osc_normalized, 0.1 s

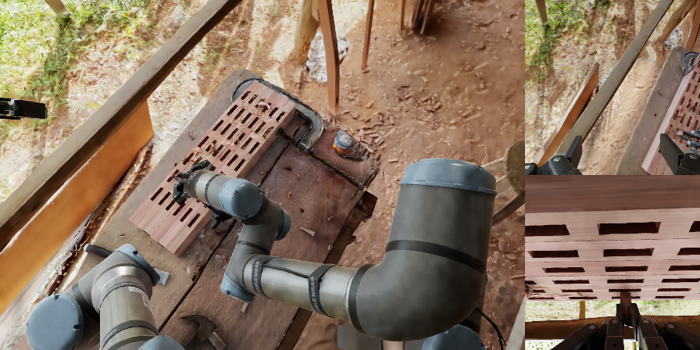R 374 224 112, 38 60 -71, -85 53 0, 14. L 371 467 413, 45 -1 -89, 2 -100 2, 88. Camera 41 0 1004, 37 1 -93, 7 -100 2

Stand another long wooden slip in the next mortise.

[0.000, 0.001, -0.007, 0.000, 0.000, 0.000, 0.99, 0.000, 0.000, 0.000, 0.000, 0.000, 0.000, -1.00]
